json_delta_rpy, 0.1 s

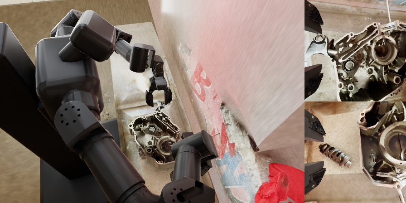R 289 -344 107, -20 0 -98, 96 -18 -20, 41. L 323 40 134, -5 -37 -93, -99 13 0, 64. Camera 96 -525 1048, 18 54 -82, 95 -32 0

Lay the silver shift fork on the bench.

{"right": {"position": {"x": 0.8, "y": 2.1, "z": 3.6}, "rotation": {"roll": 1.2, "pitch": 0.3, "yaw": 3.6}, "grip": 0.48}, "left": {"position": {"x": 2.0, "y": 13.1, "z": -2.8}, "rotation": {"roll": -0.4, "pitch": 0.2, "yaw": -0.7}, "grip": 0.27}}
